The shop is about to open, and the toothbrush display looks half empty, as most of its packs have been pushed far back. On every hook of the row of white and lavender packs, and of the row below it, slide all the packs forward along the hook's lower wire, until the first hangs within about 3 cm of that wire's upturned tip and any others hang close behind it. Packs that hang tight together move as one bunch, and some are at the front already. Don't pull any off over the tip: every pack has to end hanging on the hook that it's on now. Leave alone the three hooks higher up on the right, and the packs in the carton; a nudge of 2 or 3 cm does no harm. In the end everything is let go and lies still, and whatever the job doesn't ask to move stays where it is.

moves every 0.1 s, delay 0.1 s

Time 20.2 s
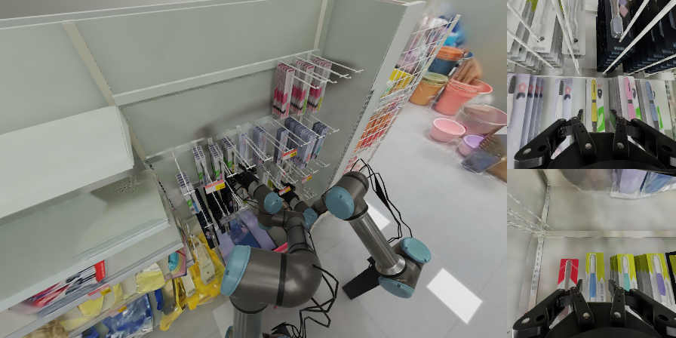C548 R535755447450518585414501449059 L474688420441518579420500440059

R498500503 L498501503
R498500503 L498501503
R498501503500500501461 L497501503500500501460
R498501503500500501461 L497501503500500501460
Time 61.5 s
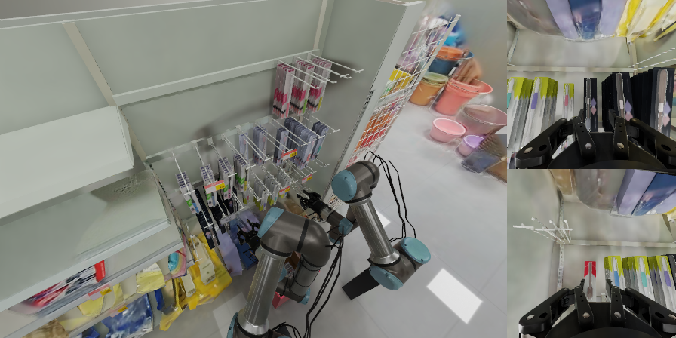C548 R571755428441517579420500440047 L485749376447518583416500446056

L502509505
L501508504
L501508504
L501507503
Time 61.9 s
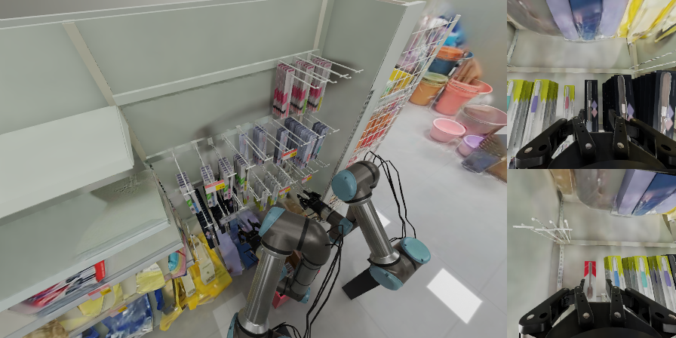C548 R571755428441517579420500440047 L485752377447518583416500446056

L501506503
L501506503
L501505503
L501505502
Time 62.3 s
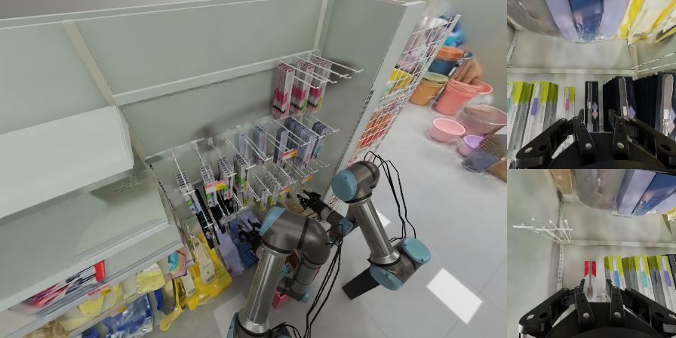C548 R571755428441517579420500440047 L486753377447518583416500446056

L501504502
L500504502
L500504502
L500504502
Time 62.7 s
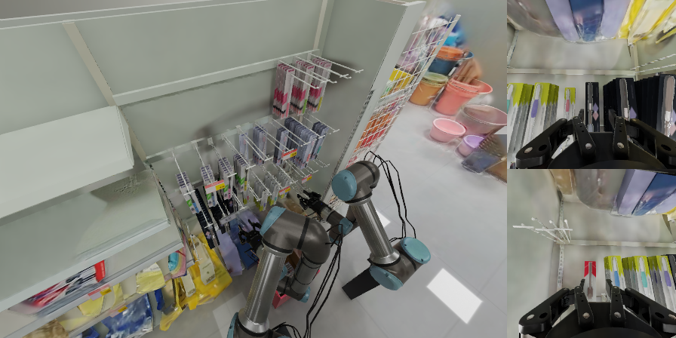C548 R571755428441517579420500440047 L486754378447518583416500446056

L500504502
L500504502501499500500
L500504502
L500504502
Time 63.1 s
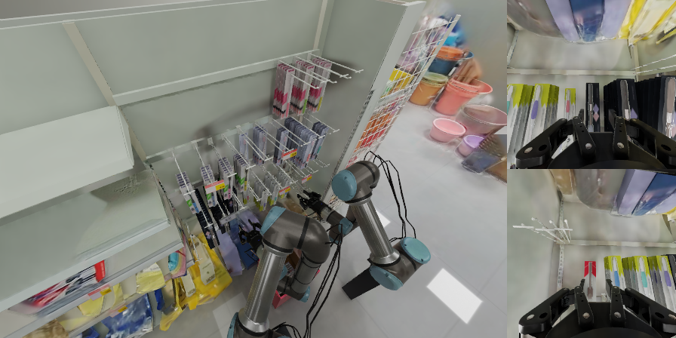C548 R571755428441517579420500440047 L486755378446518582416500445056

L501504502
L501503501
L500502501
hold
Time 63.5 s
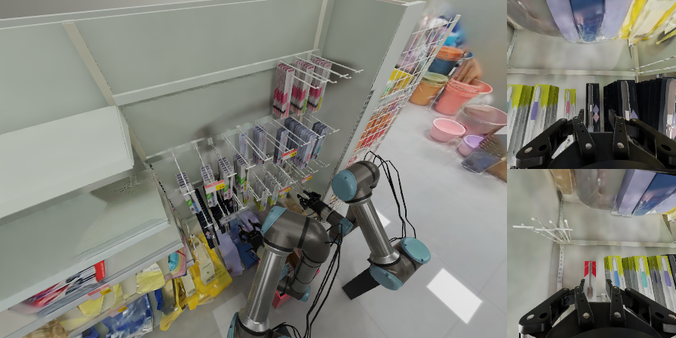C548 R571755428441517579420500440047 L486755379446517582416500445056

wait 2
R497500505 L497500505
R494500510 L493500510
R491500515 L491500515
R488500519 L489500519
R487500520 L488499521
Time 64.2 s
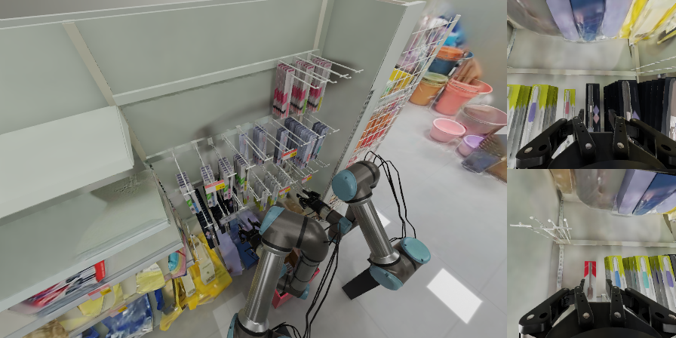C548 R569755430441517579420500440047 L485756381446517582417500445056

R488500519 L489499519
R488500519 L489499519
R488500519 L488499519
R488500520 L488499520
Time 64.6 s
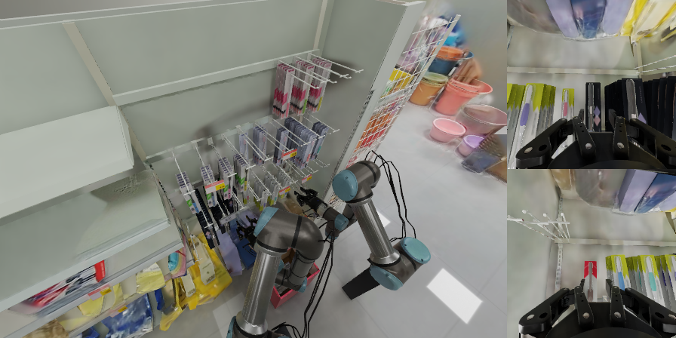C548 R566755435441517579420500440047 L482756386446517582417500445056

R487499521 L487499521
R487499521 L487499521
R488499519 L489499519
R488499519 L489499519
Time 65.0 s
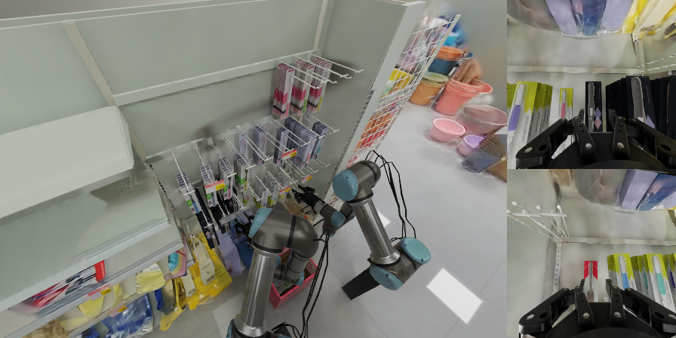C548 R563755440441517579420500440047 L479756391446517582417500445056

R488499520 L489499519
R487500520 L488499520
R487500521 L487499521
R487500521 L487499521
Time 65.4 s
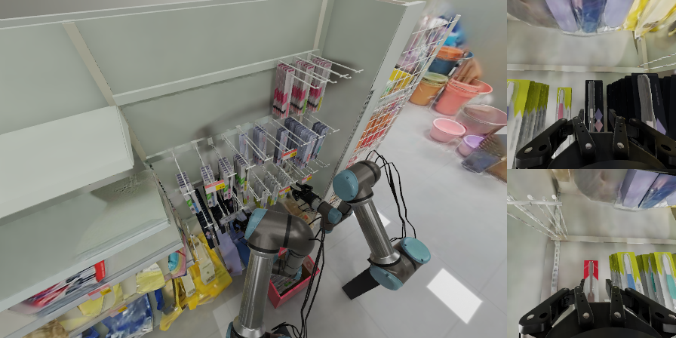C548 R560755444441517579420500440047 L476756395446517582417500445056

R488500519 L489499519
R488501519500500500525 L492500514499500500516
R488501520500500500525 L495500509499500500516
R488501520500500500525 L497500505499500500516
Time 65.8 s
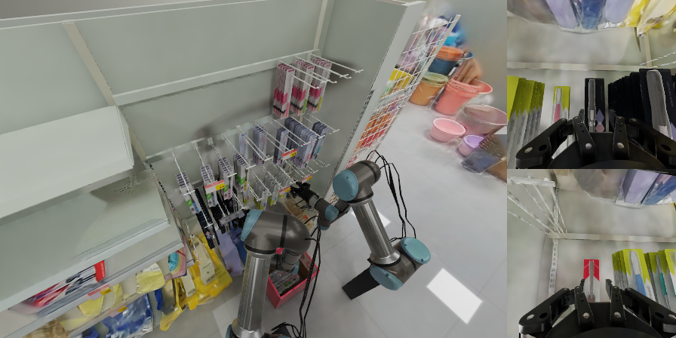C548 R557755449441517579420500440051 L474756399446518582417500445061

R487501521500500500525 L498500503500500500516
R487501521500500500517 L499499501500500500506
R488502520
R488502520 L498499503
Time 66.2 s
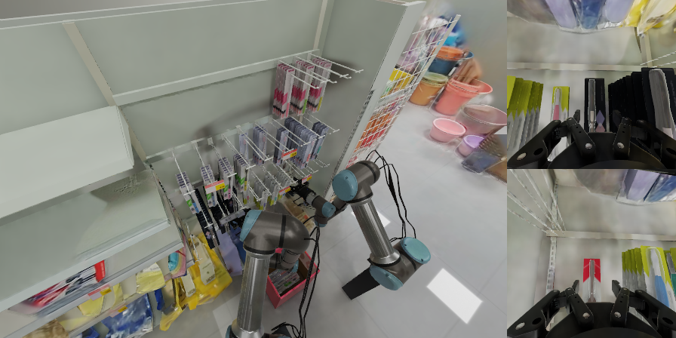C548 R554755453441517579420500440072 L473756400446518582417500445072

R487502520 L497499506
R487502520 L495499508
R487502520 L495500509
R488501519 L495500509
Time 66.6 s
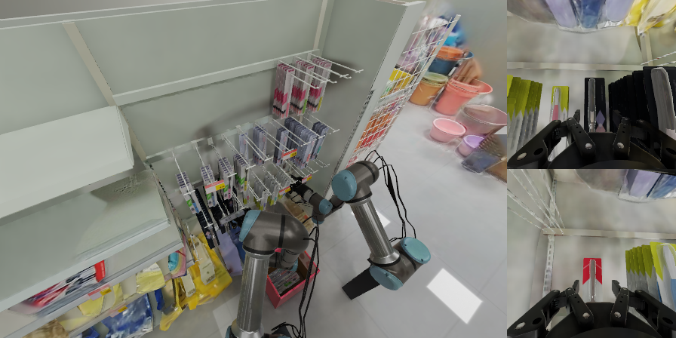C548 R551755459441517579420500440072 L472755402446518582417500445072

R489501518 L495500509
R491501515 L495501508
R491502514 L496501507
R492502513 L496501506
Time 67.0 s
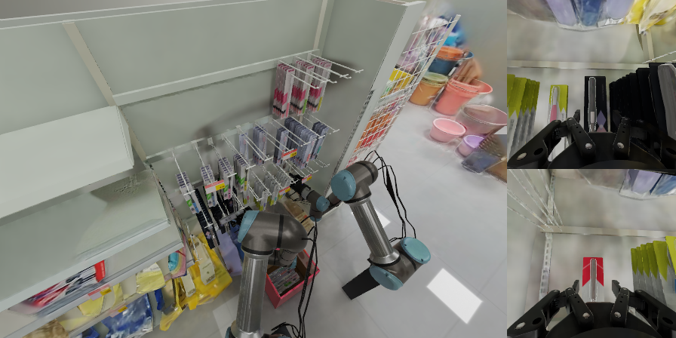C548 R549755462441517579420500440072 L471755403446518582417500445072

R493502512 L497501506
R493502511 L497501505
R494502510 L497501505
R494502509 L498501504
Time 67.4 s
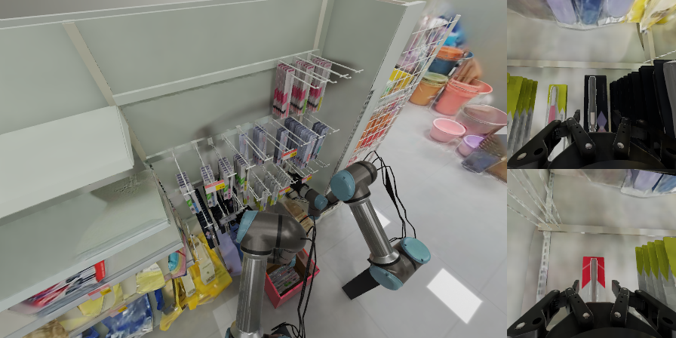C548 R547755465441517579420500440072 L470755405446518582417500445072

R495502508 L498501504
R495502508 L498502503
R496502507 L498502503
R496501506 L498502502
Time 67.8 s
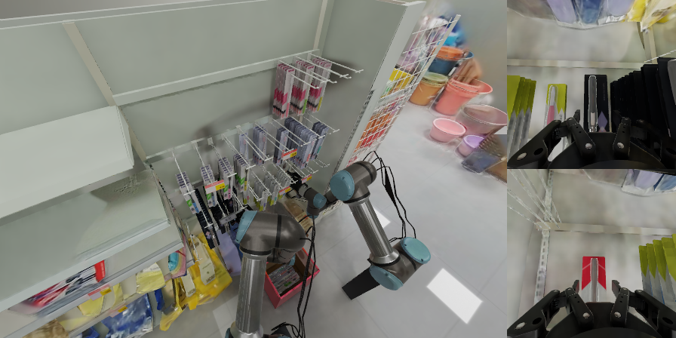C548 R546755466441517579420500440072 L470755406446518582417500445072

R497501506 L499501502
R497501505 L499501502
R497502505 L499501502
R497502505 L499501502
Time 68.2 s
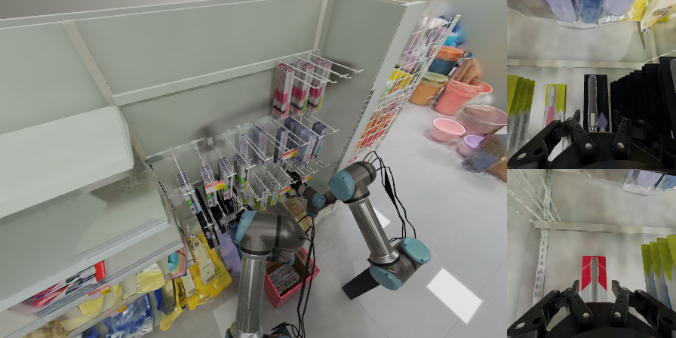C548 R545755468441517579420500440072 L469755407446518582417500445072

R497502504 L499501502
R498502504 L499501501
R498502504 L499501501
R498502504 L499501501
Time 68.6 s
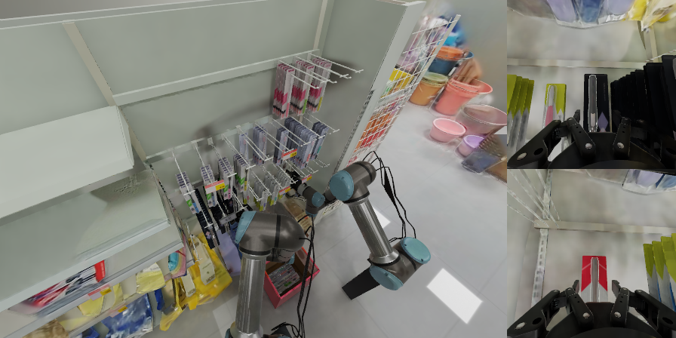C548 R544755469441517579420500440072 L469755407446518582417500445072

R498502504 L499501501
R498502504 L499502501
R498502504499500500460 L499502502500500501460
R498502504499500500460 L499502502500500501460
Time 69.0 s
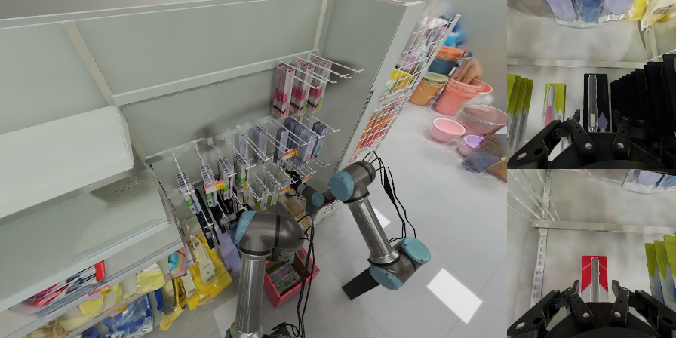C548 R544755469441517579420500440072 L469755407446518582417500445072

R498502503499500500460 L499501502500500500460
R499501502
R499501502500500500460 L500501501500500500460
R499501501500500499462 L500501500500500500462
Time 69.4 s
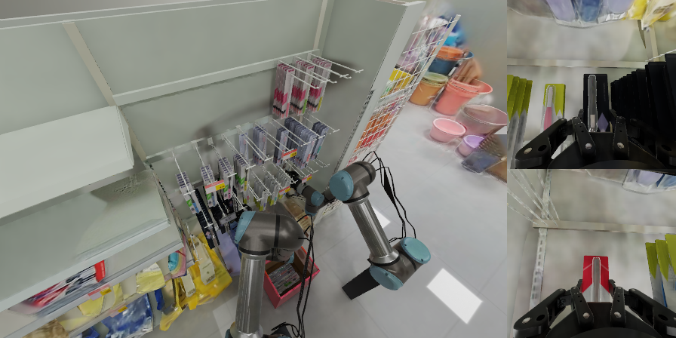C548 R544755470441517579420500440058 L468755408446517582417500445057

R499501501500500499462 L500501500500500500462
R500501501500500499462 L500501500500500500462
hold
R501498499 L501500498
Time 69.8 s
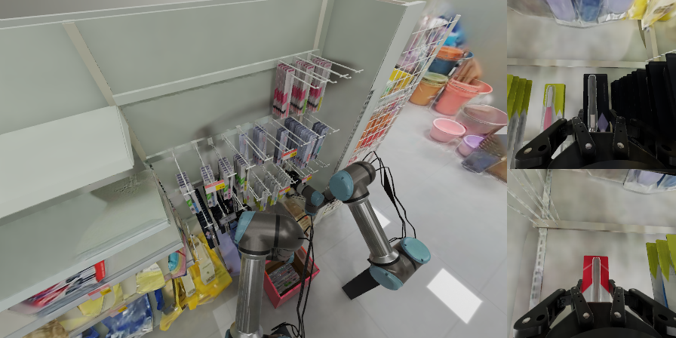C548 R544755470441517579420500440058 L468755408446517582417500445057

R502495497 L503498496
R505496492 L504498493
R508496487 L506498490
R510497484 L507498489
R512498481 L508498488
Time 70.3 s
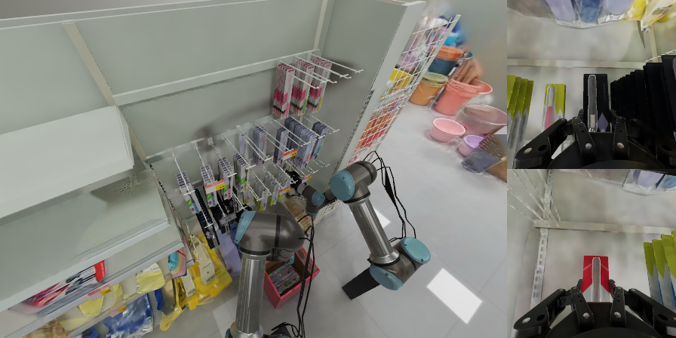C548 R545754468441518579420500440058 L469755406446518582417500445057

R513498480 L508498487
R513499480 L508498487
R513499479 L508498487
R512499481 L507499488
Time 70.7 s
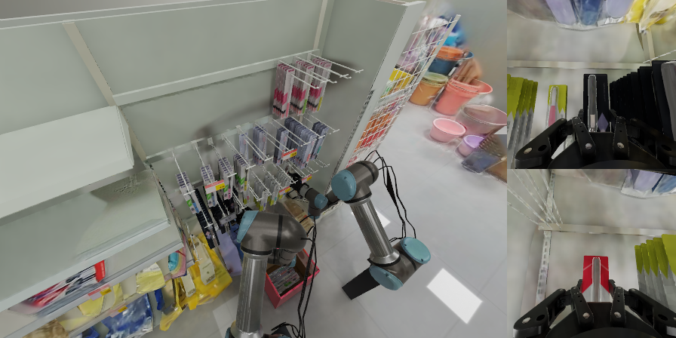C548 R548754463441518579420500440058 L471755403446518582417500445057

R512499481 L507498488
R512499481 L507498488
R512499480 L508498488
R513499480 L508498487
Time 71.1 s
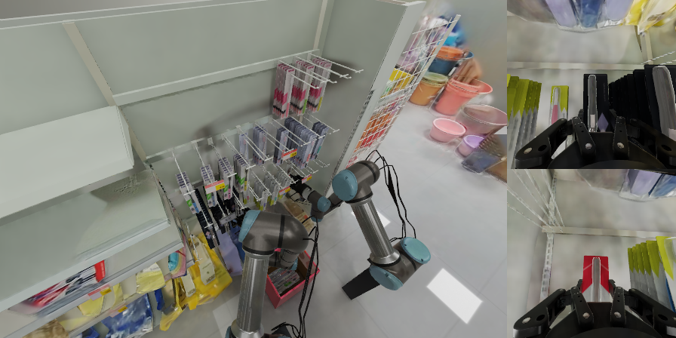C548 R551754458441518579420500440058 L473755400446518582417500445057

R513499479 L508498487
R513499479 L508498487
R513499479 L508499487
R512499481 L507499488
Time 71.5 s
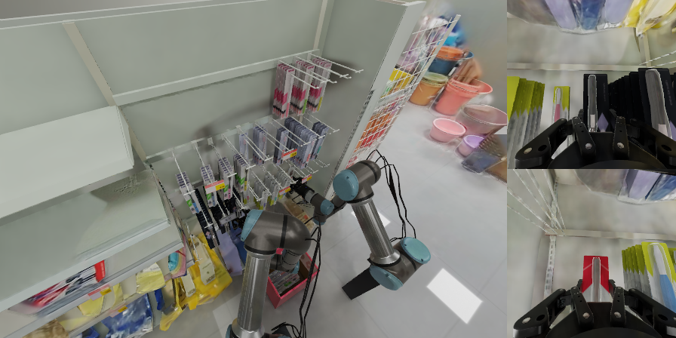C548 R554754454441518579420500440058 L475755398446518582417500445057

R512500481 L507499488
R512500481 L507498488
R512500480 L507498488
R513499479 L508498487
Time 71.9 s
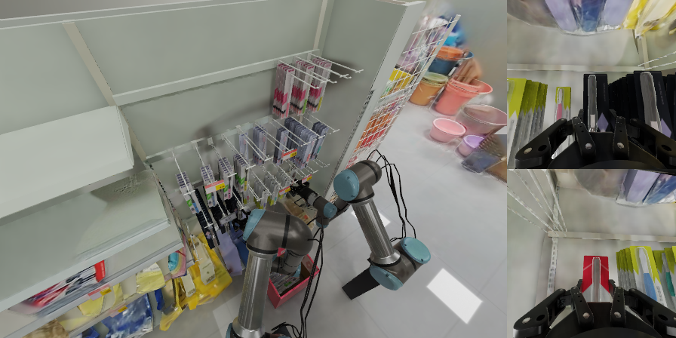C548 R557754449441518579420500440058 L476755395446518582417500445057

R513499479 L508498487
R513499479 L508498487
R513499479 L508498487
R512499481 L507499488
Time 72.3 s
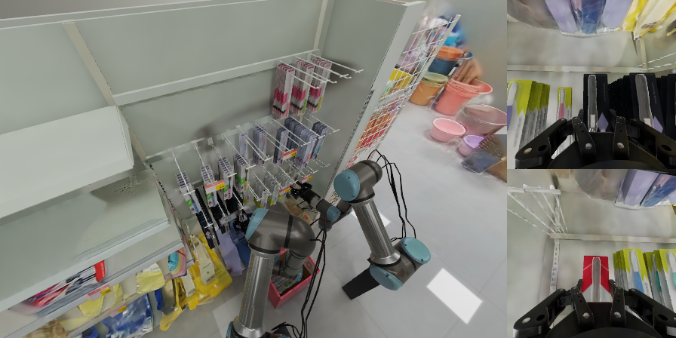C548 R560754444441518579420500440058 L478755392446518582417500445057

R509499486500500501514 L505499491500500500514
R506499491500500501512 L504499494500500500513
R503499495500500501512 L502499496500500500513
R501500497500500500512 L501499498501500500513
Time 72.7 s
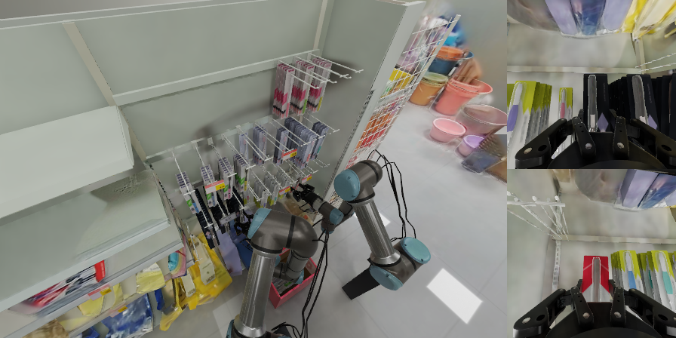C548 R562753441441517579420500440064 L479755390446518582417500445064

R500501499500500500512 L501498498501500500513
hold
hold
hold
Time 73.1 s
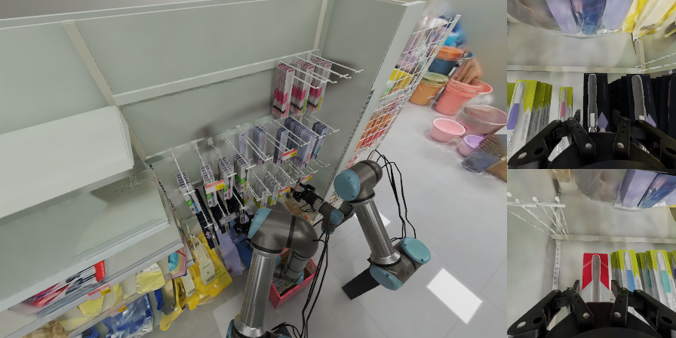C548 R563753441441517579420500440070 L479755390446517582417500445070

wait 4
R503500495 L503501495
R506500490 L506501490
R509500485 L508500485
R512500481 L510500482
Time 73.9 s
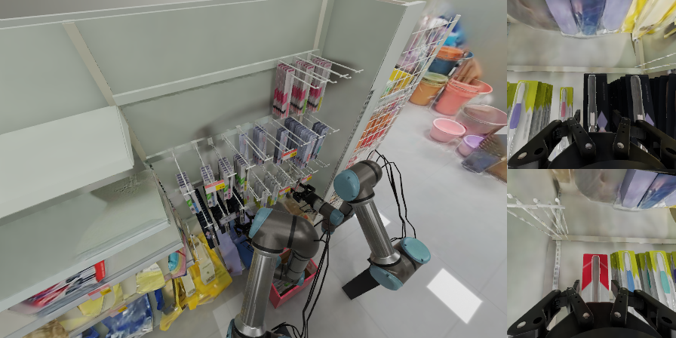C548 R563754439441517579420500440070 L480755388446517582417500445070

R513500479 L511500480
R513500478 L512500480
R513500478 L512500479
R513499478 L512500479
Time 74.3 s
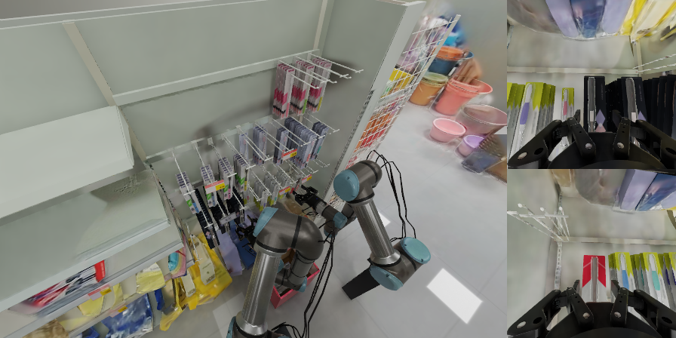C548 R567754434441517579420500440070 L484755383446517582417500445070

R511495479500500500483 L515499487500501500460
R509491481500500500483 L517499495500502500460
R507487483500501500483 L519499502500503500460
R505482484 L521499507500504500490
